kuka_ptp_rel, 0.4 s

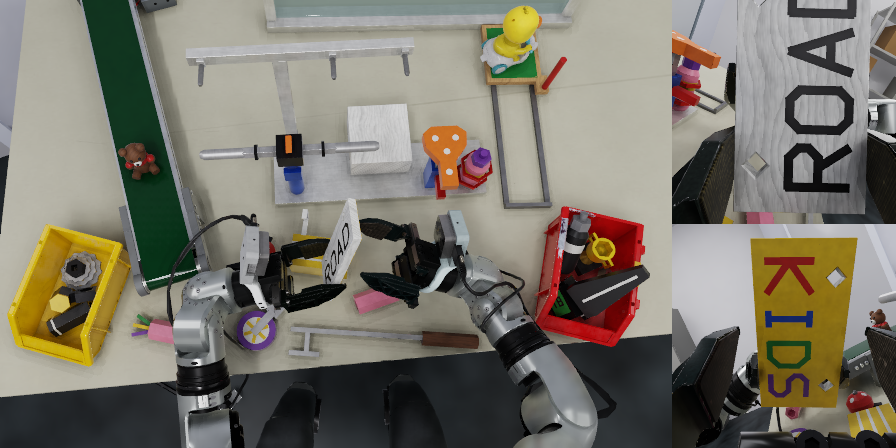R joints -38 -44 43 18 95 -6 69, 298 -25 162, 15 85 50, 91 8 -41, 76. L joints -30 14 9 -2 -27 44 -74, 284 13 137, 18 -97 19, -90 -9 42, 62. Camera 138 14 821, 28 0 -96, -2 -100 0

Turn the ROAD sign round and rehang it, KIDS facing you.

R: PTP_REL {A1 -1.32, A2 1.21, A3 0.34, A4 -1.67, A5 -0.38, A6 -0.08, A7 -3.43}
R: GRIP(76.1)
L: PTP_REL {A1 -0.07, A2 0.00, A3 0.00, A4 0.00, A5 0.00, A6 0.02, A7 0.00}
L: GRIP(51.1)
